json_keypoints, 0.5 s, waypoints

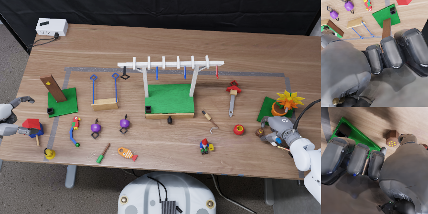R 466 -377 34, 4 16 -99, -96 29 1, 37, tips -48 -143 236, -45 -186 236, -20 -146 137, 1 -146 132, 19 -154 122. L 370 471 279, 16 -51 -85, 93 37 -5, 96, tips -48 118 233, -51 231 232, -8 146 136, 12 148 131, 31 153 121. Camera 26 25 1133, 43 2 -90, 5 -100 0
{"right": {"points": [460.7, -396.4, 152.7, 492.7, -384.8, 34.2, 438.4, -368.5, 34.7], "thumb": [-48.1, -142.5, 236.1], "index": [-44.6, -185.7, 235.9], "middle": [-20.3, -145.7, 137.1], "ring": [0.6, -146.2, 131.6], "little": [19.5, -153.7, 122.0]}, "left": {"points": [351.2, 531.5, 381.3, 423.8, 492.1, 276.7, 316.2, 449.6, 282.2], "thumb": [-48.3, 117.7, 233.3], "index": [-50.9, 230.9, 231.6], "middle": [-7.8, 146.1, 136.1], "ring": [12.4, 147.8, 130.6], "little": [31.0, 153.5, 120.7]}}

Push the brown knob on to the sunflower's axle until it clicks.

{"right": {"points": [461.8, -393.2, 135.0, 495.0, -382.0, 16.5, 438.7, -365.2, 16.9], "thumb": [-48.0, -142.7, 236.0], "index": [-44.5, -185.4, 235.8]}, "left": {"points": [351.2, 531.5, 381.3, 423.9, 492.1, 276.8, 316.2, 449.6, 282.2]}}
